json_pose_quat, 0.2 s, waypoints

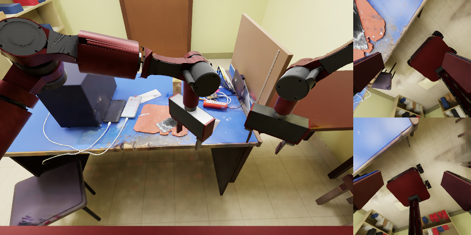R 445 -297 108, -1 0 -100, -49 -87 1, 92. L 468 -35 119, 0 0 -100, -76 -65 0, 91. Base. Camera 94 -1 605, 70 1 -71, 0 -100 -2
{"right": {"position": [0.445, -0.297, 0.108], "rotation": [0.003, 0.968, -0.253, -0.004], "gripper": 0.092}, "left": {"position": [0.468, -0.035, 0.119], "rotation": [0.002, -0.909, 0.416, 0.000], "gripper": 0.091}, "base": [0.000, 0.000, 0.000]}

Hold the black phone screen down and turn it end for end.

{"right": {"rotation": [0.002, 0.968, -0.252, -0.004]}, "left": {"gripper": 0.092}, "base": [0.009, 0.005, -0.003]}
